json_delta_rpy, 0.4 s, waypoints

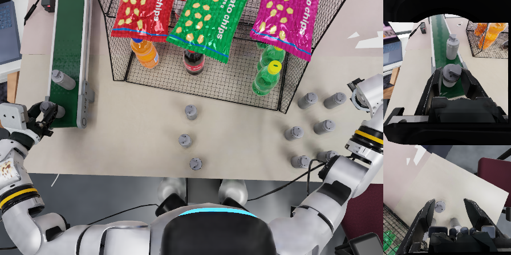R 326 -390 120, 29 -49 -82, -86 -51 0, 59. L 280 421 127, 87 -12 -47, -14 -99 1, 34. Camera 131 9 707, 17 6 -98, 4 -100 -5

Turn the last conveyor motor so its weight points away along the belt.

{"right": {"position": {"x": 0.0, "y": -0.2, "z": 0.1}, "rotation": {"roll": 0.5, "pitch": 0.0, "yaw": -0.3}, "grip": 0.73}, "left": {"position": {"x": 0.5, "y": -1.0, "z": 5.4}, "rotation": {"roll": 0.2, "pitch": 0.2, "yaw": 4.2}, "grip": 0.29}}
